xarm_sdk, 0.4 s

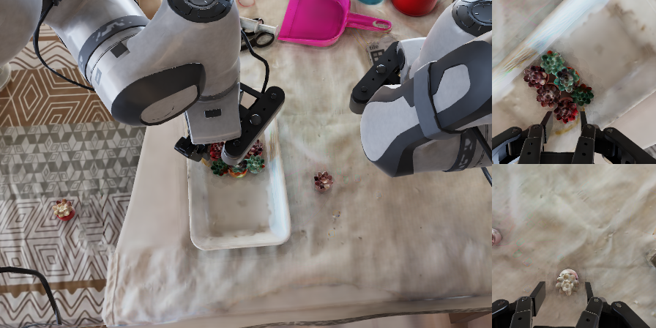R 372 -295 32, 1 0 -100, 72 -70 1, 54. L 412 0 33, -1 0 -100, -76 64 0, 39. Camera 17 -6 849, 40 -5 -92, -8 -100 2
right.set_servo_cartesian([372.1, -295.3, 32.0, 179.5, -0.1, 46.0])
right.set_gripper_position(522)
left.set_servo_cartesian([412.2, -0.3, 33.4, 179.7, -0.2, -130.1])
left.set_gripper_position(374)

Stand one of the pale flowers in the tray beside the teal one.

right.set_servo_cartesian([375.7, -295.3, 28.0, 179.6, -0.1, 45.9])
right.set_gripper_position(174)
left.set_servo_cartesian([412.2, 2.8, 34.1, 179.9, 0.1, -130.1])
left.set_gripper_position(445)
